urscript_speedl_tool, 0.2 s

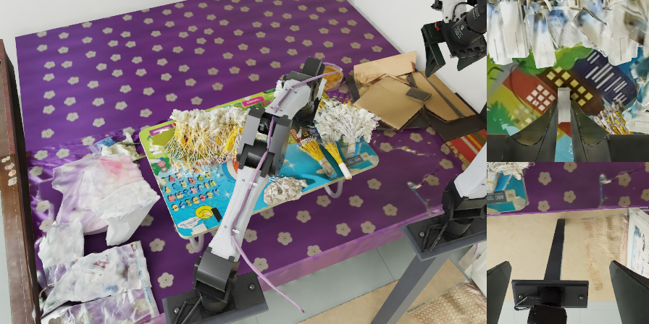R 482 675 836, -15 90 41, 95 2 31, 87. L 170 957 899, 16 90 41, 93 1 -38, 10. Camera 977, 0 78 63, 100 0 0

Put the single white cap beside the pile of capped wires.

speedl(in_tool([0.000, 0.000, 0.000, 0.00, 0.00, 0.00]), a=5) # right
rq_move(0) # right
speedl(in_tool([-0.001, 0.003, -0.001, 0.00, 0.00, 0.00]), a=5) # left
rq_move(244) # left
